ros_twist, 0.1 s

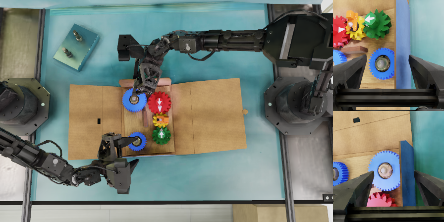R 63 65 82, -33 53 -78, 93 2 -37, 62. L -151 69 79, 31 -63 -71, -93 -4 -36, 64. Camera -160 -29 823, 18 0 -98, 0 -100 0

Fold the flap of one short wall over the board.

right_twist: {linear: {x: -0.006, y: -0.003, z: 0.052}, angular: {x: 0.03, y: -0.02, z: -0.03}}
right_gripper: {position: 0.061}
left_twist: {linear: {x: 0.009, y: 0.001, z: 0.076}, angular: {x: 0.02, y: -0.01, z: 0.02}}
left_gripper: {position: 0.064}
